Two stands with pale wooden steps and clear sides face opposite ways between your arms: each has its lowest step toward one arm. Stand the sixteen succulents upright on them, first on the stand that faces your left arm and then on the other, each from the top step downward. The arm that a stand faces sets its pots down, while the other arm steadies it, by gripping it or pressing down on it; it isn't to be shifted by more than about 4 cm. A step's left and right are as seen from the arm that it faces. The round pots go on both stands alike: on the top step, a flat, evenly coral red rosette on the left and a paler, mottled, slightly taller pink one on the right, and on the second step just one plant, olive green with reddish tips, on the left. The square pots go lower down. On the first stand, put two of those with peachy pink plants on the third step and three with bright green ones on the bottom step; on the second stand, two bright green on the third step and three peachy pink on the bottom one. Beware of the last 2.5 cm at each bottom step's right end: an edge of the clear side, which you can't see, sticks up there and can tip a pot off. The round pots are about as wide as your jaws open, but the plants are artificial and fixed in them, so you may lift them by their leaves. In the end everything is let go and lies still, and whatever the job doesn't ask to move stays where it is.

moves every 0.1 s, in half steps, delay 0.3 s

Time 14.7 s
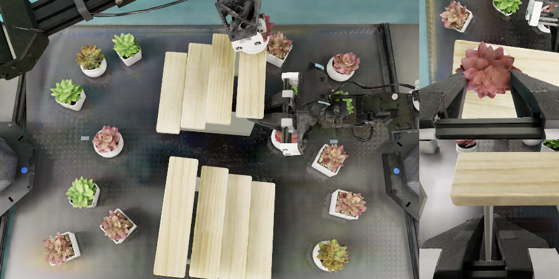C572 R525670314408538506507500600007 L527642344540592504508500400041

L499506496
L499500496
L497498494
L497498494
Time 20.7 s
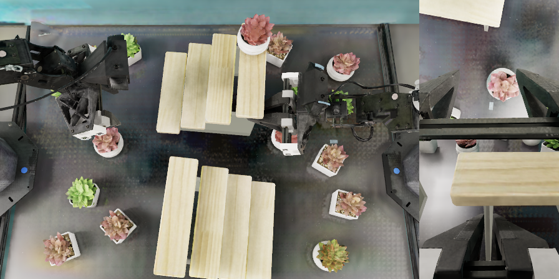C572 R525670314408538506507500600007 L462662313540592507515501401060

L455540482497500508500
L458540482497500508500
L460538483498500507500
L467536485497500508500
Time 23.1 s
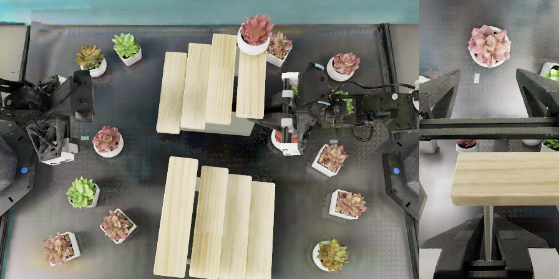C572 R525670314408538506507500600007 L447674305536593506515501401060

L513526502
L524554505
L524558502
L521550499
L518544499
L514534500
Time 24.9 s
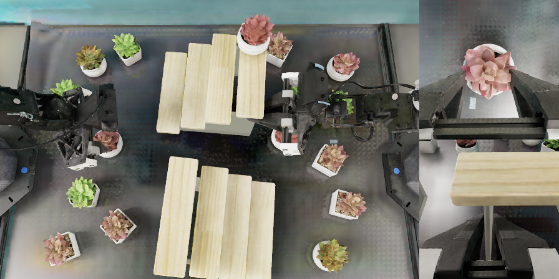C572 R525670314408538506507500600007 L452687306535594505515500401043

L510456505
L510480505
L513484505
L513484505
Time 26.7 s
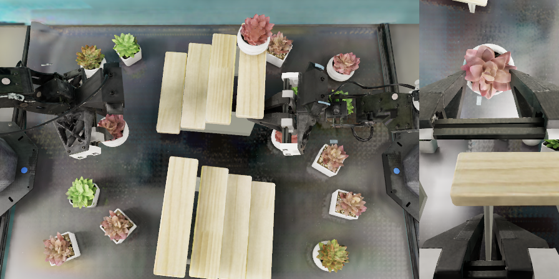C572 R525670314408538506507500600007 L464668308536593506515500401043

L610430523
L610430523
L596440520
L582450517501502499490
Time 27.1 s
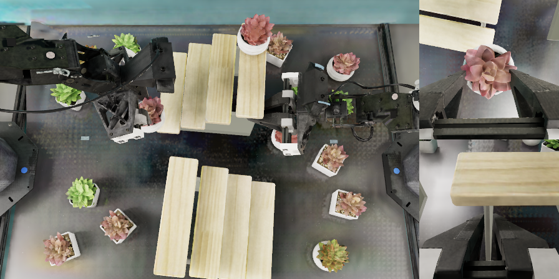C572 R525670314408538506507500600007 L484656312536593506515500401043

L574454515
L551464510
L551464510
L559460513
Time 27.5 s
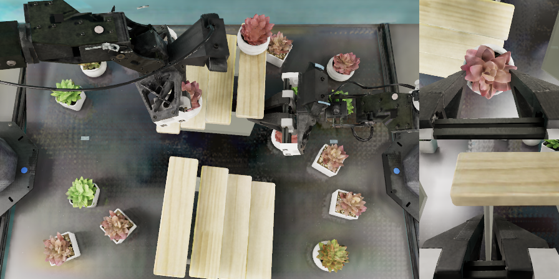C572 R525670314408538506507500600007 L500647316536593506515501401043

L570456514
L551464510
L549470509
L551470510
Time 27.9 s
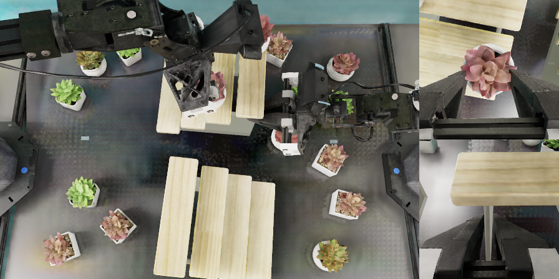C572 R525670314408538506507500600007 L510642318535593506515501401043

L551472510
L542474510
L527478505
L520488503
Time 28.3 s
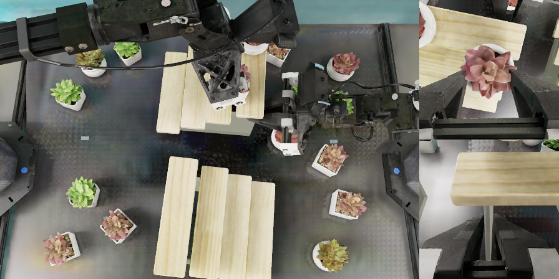C572 R525670314408538506507500600007 L519639319535593506515501401043

L517494501
L517494501
L513494499
L507496502
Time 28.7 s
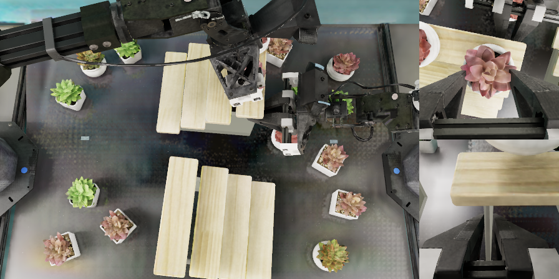C572 R525670314408538506507500600007 L524640320535594506515501401043

L503498500
L503500500
L501502499
hold
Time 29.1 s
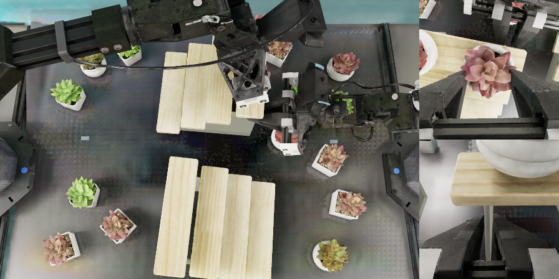C572 R525670314408538506507500600007 L526641320535593506515501401043

L496498498
L494496500
L494492500
L494492500
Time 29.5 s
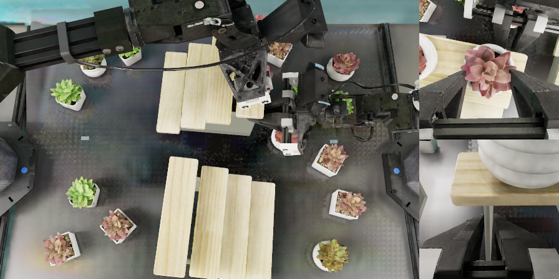C572 R525670314408538506507500600007 L527642321536593506515501401043

L494494500
L496490498
L496490501
L497490500
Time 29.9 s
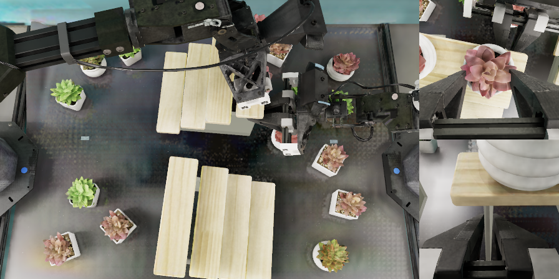C572 R525670314408538506507500600007 L527643320535593506515501401043

L497490500
L497492500
L499490499
L500492500
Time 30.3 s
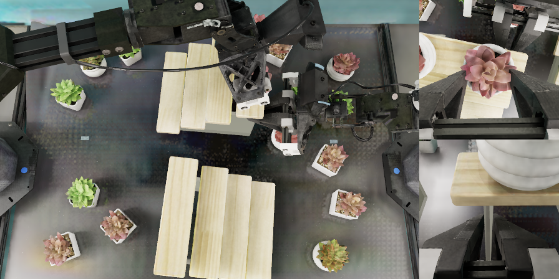C572 R525670314408538506507500600007 L526643320536593506515501401043

L501496499
hold
hold
hold
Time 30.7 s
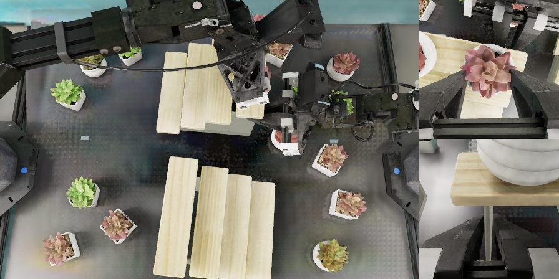C572 R525670314408538506507500600007 L526642320536593506515501401043

L501504499
L503512494499502499490
L502512496499502499514
L500510497499502501508
L500506500499500501506
L500506500
L500506500
L500504500
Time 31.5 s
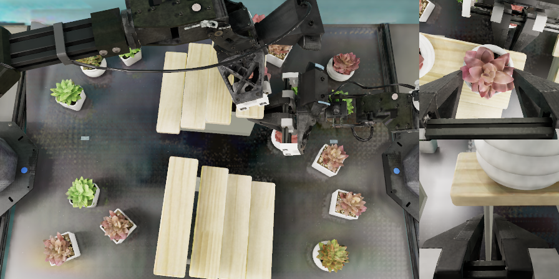C572 R525670314408538506507500600007 L526643320537593506515500401051

L493472501
L487442498
L464448506
L440468515
L426498526501498499510
L421520533501496501510
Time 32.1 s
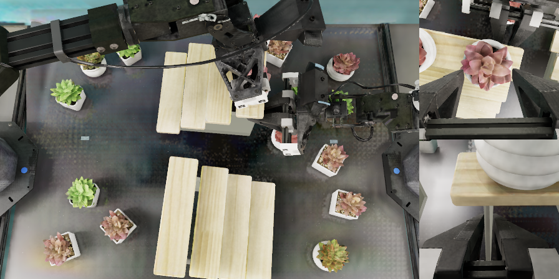C572 R525670314408538506507500600007 L524637319536593505514500401051

L421530536500496503506
L448522524
L448524524
L438532525499496501500
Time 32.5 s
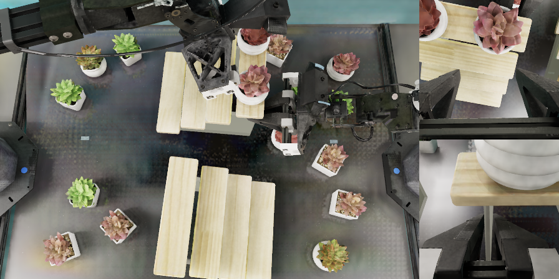C572 R525670314408538506507500600007 L511637323536593506514501401060

L427534530
L448528527
L447530525498496504500
L438534525498496504500
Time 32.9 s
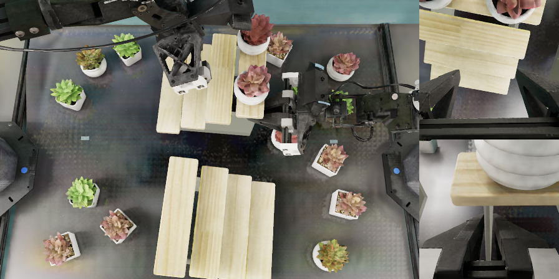C572 R525670314408538506507500600007 L500640326537593506515501401060

L428538529498496504500
L425540534498496504500
L424542533498496504500
L424546533497494506500
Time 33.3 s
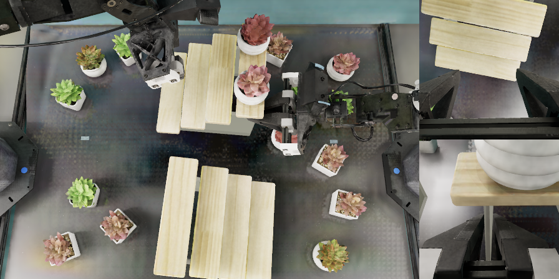C572 R525670314408538506507500600007 L490643330536593507515501401060

L448536524496496504500
L447536522496496504500
L440542523496496504500
L428544529497496503500
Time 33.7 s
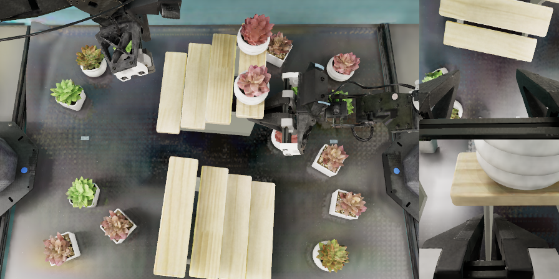C572 R525670314408538506507500600007 L478647335535593507517501401060

L424548533496494504500
L425548532496494504500
L423548531496494504500
L450538520496496504500
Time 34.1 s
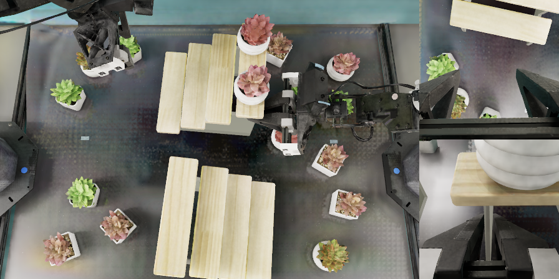C572 R525670314408538506507500600007 L467652339535593508517502401060

L450538520496494504500
L441544522496498504500
L430548530493496504500
L425550532493494504500
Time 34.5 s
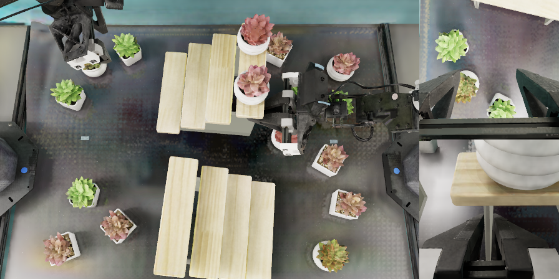C572 R525670314408538506507500600007 L457656343534594508518502402060

L428552529494494503500
L436550525494494503500
L451542518494494503500
L461540514491496503500
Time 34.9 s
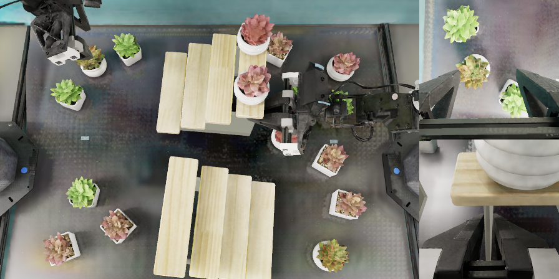C572 R525670314408538506507500600007 L445662348533594509518503402060

L469542510491498503500
L470544512491496503500
L473540509491496503500
L479536506491496503500
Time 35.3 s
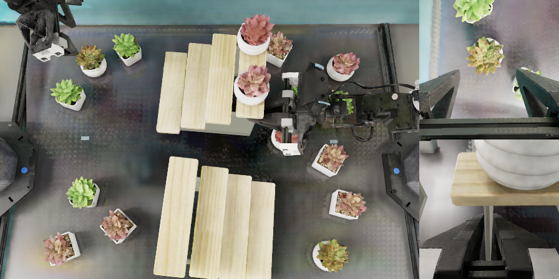C572 R525670314408538506507500600007 L438665352533594510519503402060

L483536502491496503500
L492538500491498503500
L496538498490498501500
L499540496490498501500
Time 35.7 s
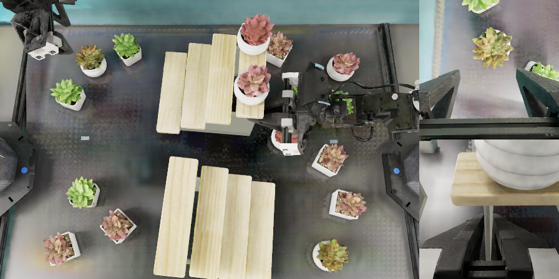C572 R525670314408538506507500600007 L435668354533594510520504402060

L499538496490498501500
L496532496491498503500
L497528494491498503500
L496526493490498504500
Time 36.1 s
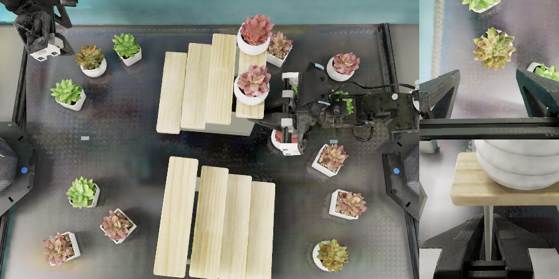C572 R525670314408538506507500600007 L435670354534594510520503402060

L495524494490498504500
L496524493491498503500
L496524493491498503500
L497518494493498501500
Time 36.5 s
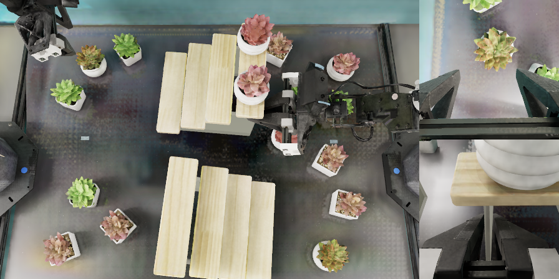C572 R525670314408538506507500600007 L435671355533594510520504402060

L497510497
L499506499
L499504499
hold
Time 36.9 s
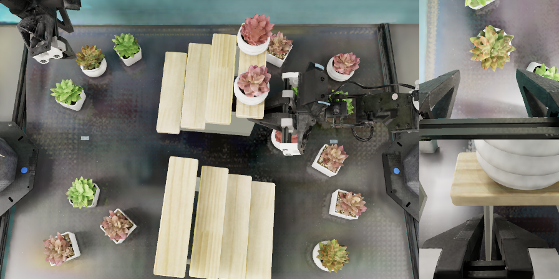C572 R525670314408538506507500600007 L435673354532594507520501402060

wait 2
L510528502
L523556501
L526556498
L526546498
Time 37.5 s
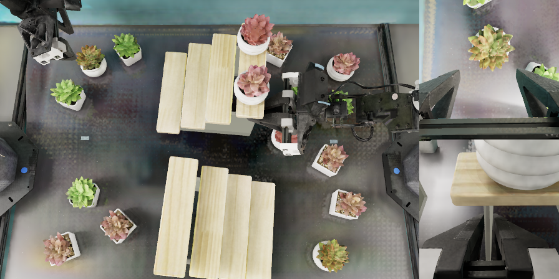C572 R525670314408538506507500600007 L435675354532594507522500402060

L521540499
L514534498
L514524498
L510514496500504500460
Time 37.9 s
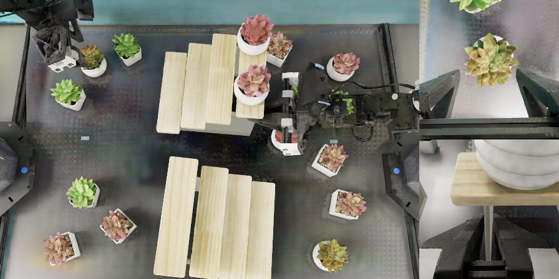C572 R525670314408538506507500600007 L438685355532594507523499403060

L509506495500506500460
L504500496501506501460
L506498497501504501460
L506498497501504501460
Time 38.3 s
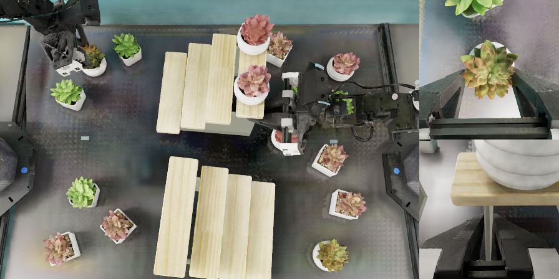C572 R525670314408538506507500600007 L439688355532594507523499403042

L506498497501504499460
L504486496
L503472494
L504436496
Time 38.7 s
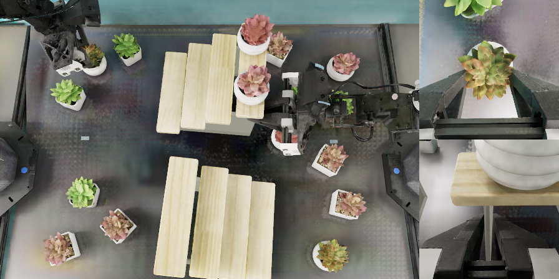C572 R525670314408538506507500600007 L439688355532594507522499403042

L506402503
L508418509507504499490
L507454507506504500490
L508478509
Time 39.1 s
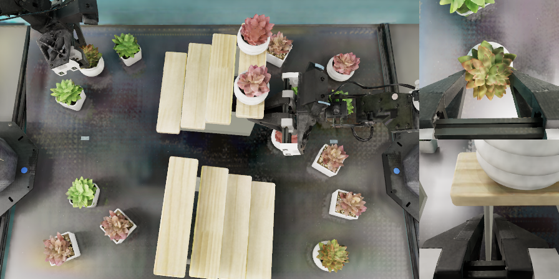C572 R525670314408538506507500600007 L439683353532595504522497402042

L510482507
L508484509
L508484506
L507486507
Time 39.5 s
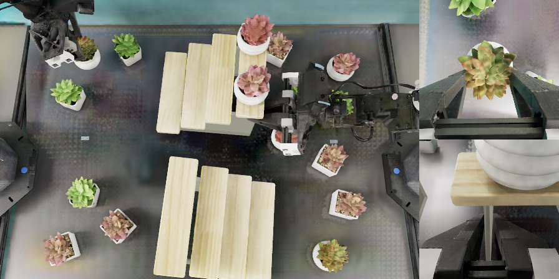C572 R525670314408538506507500600007 L439677353531595505521498402042

L504492504
L503496500
hold
hold
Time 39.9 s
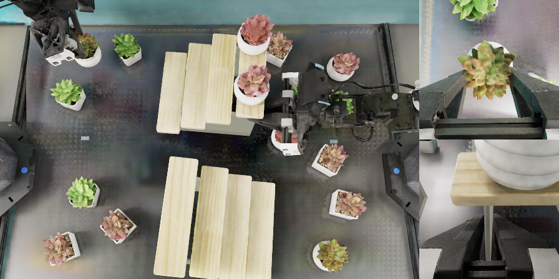C572 R525670314408538506507500600007 L439675354531595506521499402042

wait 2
L526486495
L551472490
L564468484
L568466485
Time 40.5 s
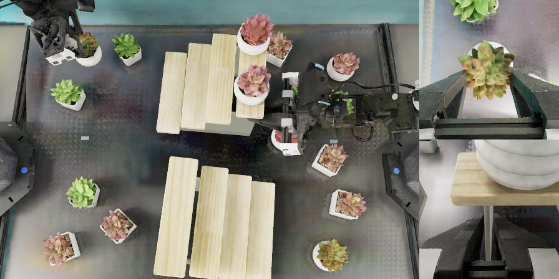C572 R525670314408538506507500600007 L441674354531595507522500402042

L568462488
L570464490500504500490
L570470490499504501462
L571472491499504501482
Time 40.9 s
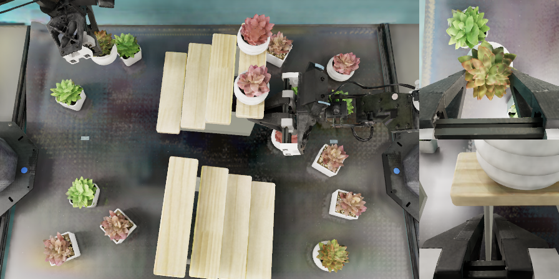C572 R525670314408538506507500600007 L453667352532594507522500402039

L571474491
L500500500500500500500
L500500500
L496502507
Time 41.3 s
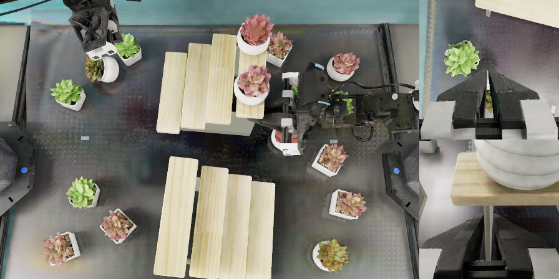C572 R525670314408538506507500600007 L466660350533594507520500402000

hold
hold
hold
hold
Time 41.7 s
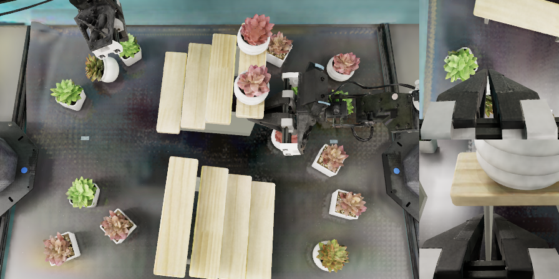C572 R525670314408538506507500600007 L466660350533594507520500402000

L476502495499488501540
L455504493499478501540
L444500490500476500540
L456504494501482501530
L462506497501484501517
L463506496500486500506
